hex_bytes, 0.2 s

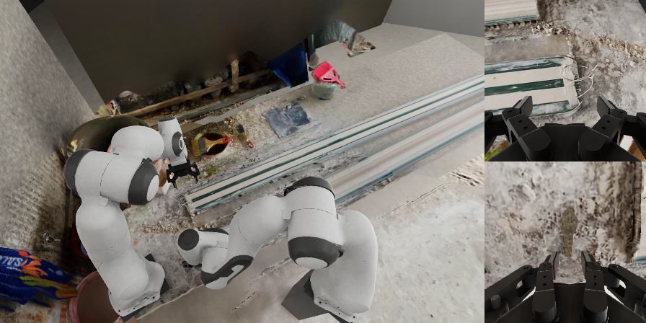R -165 1169 254, 0 100 1, 93 0 38, 32. L -256 1107 588, 13 90 -42, -95 0 -31, 85. Camera 1215, 0 84 54, 100 0 0

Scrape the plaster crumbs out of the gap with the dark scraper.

8007FF836800800800A06800800800800800800002
